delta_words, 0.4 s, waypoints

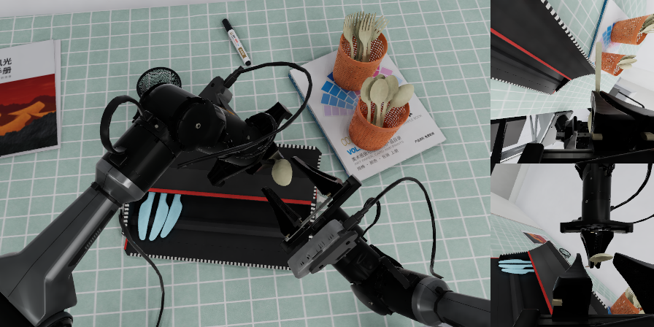R 50 556 207, -68 -11 72, 65 -54 53, 54. L 35 570 250, 53 83 15, 68 -52 51, 6. Camera 785, -1 92 38, 100 1 0

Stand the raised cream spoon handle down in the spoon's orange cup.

R left 1 up 5 away 6 cw 1 tipleft 1 close 42 L left 1 near 1 tipaway 0 close 5
